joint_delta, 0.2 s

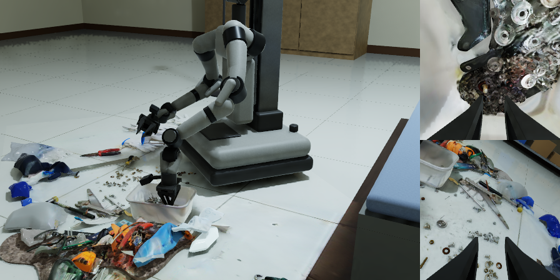R joints 25 40 -7 -113 -8 -22 -29, 454 -98 190, 62 75 -23, 75 -49 44, 27. L joints -25 41 -40 -68 8 49 -37, 459 357 61, 1 -1 -100, -60 -80 1, 21. Torso joints 31. Base. Camera 874 1851 879, -34 -88 -34, -93 36 0

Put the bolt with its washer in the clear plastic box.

R500500500500500500500501 L478560478412553546507501 B500500500
